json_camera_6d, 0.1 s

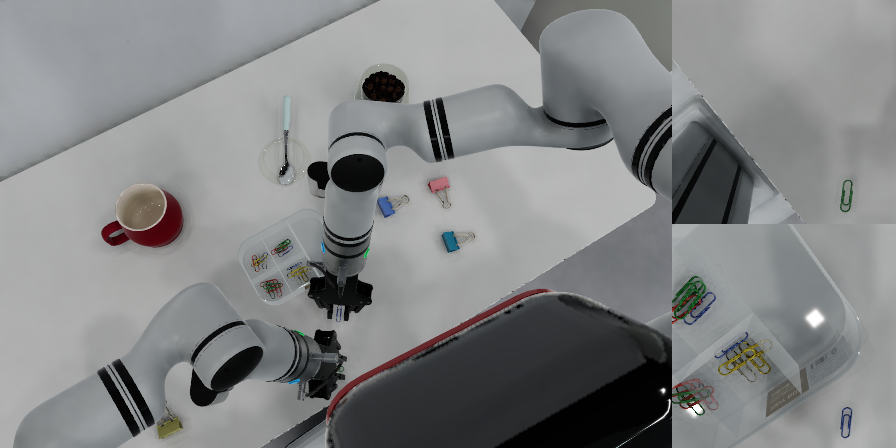R 4 129 754, -4 62 78, 99 11 -4, 17. L 2 205 727, 35 33 88, 10 -94 32, 18. Camera 806, 0 -32 -95
{"right": {"position": [0.004, 0.129, 0.754], "rotation": [0.112, -0.774, 0.623, 0.993, 0.113, -0.038], "gripper": 0.017}, "left": {"position": [0.002, 0.205, 0.727], "rotation": [-0.933, 0.025, 0.358, 0.097, -0.944, 0.316], "gripper": 0.018}}

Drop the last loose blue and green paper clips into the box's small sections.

{"right": {"position": [0.003, 0.132, 0.763], "rotation": [0.112, -0.774, 0.624, 0.993, 0.113, -0.037], "gripper": 0.018}, "left": {"position": [0.002, 0.208, 0.736], "rotation": [-0.933, 0.025, 0.359, 0.096, -0.944, 0.315], "gripper": 0.018}}
